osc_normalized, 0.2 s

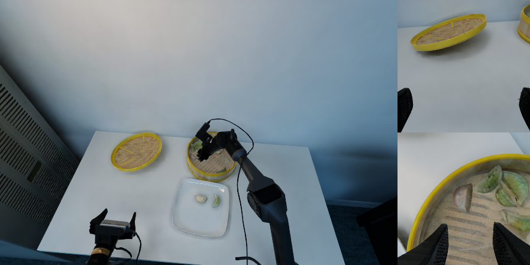R 488 -3 113, 27 40 -88, 86 -51 3, 42. L 174 287 146, 94 -3 -34, -5 -100 -6, 99. Camera -56 12 934, 63 0 -78, 5 -100 3

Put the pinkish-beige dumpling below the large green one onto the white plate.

[0.009, 0.020, -0.025, -0.001, 0.000, 0.029, 0.16, 0.000, 0.000, 0.000, 0.000, 0.000, 0.000, -1.00]
